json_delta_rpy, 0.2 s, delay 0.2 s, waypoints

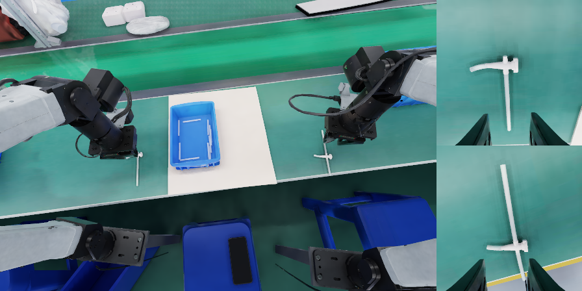R 307 -269 69, -2 0 -100, -14 -99 0, 33. L 226 281 69, -2 0 -100, 21 -98 -1, 32. Camera 49 -4 556, 41 8 -91, 9 -100 -5

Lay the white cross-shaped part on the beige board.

{"right": {"position": {"x": -0.4, "y": -2.9, "z": -23.0}, "rotation": {"roll": 0.0, "pitch": 0.1, "yaw": 6.1}}, "left": {"position": {"x": -4.0, "y": 1.2, "z": -25.0}, "rotation": {"roll": 0.1, "pitch": 0.3, "yaw": 0.3}}}
